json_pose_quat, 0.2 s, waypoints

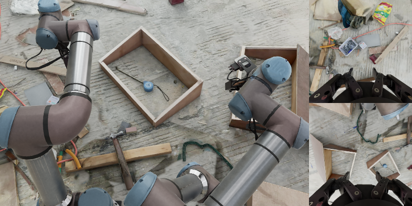R 376 -297 409, 45 2 -89, -1 100 2, 88. L 602 430 297, -1 2 -100, 90 43 0, 69. Camera -289 24 1305, 56 1 -83, 1 -100 0
{"right": {"position": [0.376, -0.297, 0.409], "rotation": [0.233, -0.003, 0.972, 0.012], "gripper": 0.088}, "left": {"position": [0.602, 0.430, 0.297], "rotation": [0.012, -0.533, -0.846, -0.006], "gripper": 0.069}}

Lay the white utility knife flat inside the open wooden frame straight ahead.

{"left": {"position": [0.561, 0.481, 0.337], "rotation": [0.000, -0.492, -0.871, 0.002]}}
